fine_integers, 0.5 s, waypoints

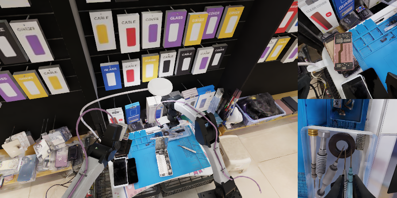R 433 -162 61, -4 6 -100, 99 15 -3, 9. L 302 157 238, 62 -19 -76, -44 -89 -14, 88. Camera -139 99 1000, 66 -14 -74, -21 -98 0
43302,-16209,6103,-19983,-23266,-312,896,30248,15746,23829,28308,-7336,10764,8837

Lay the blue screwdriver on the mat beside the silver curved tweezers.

43648,-15973,3386,-20141,-23180,-95,830,30262,15737,23862,28311,-7331,10764,8957
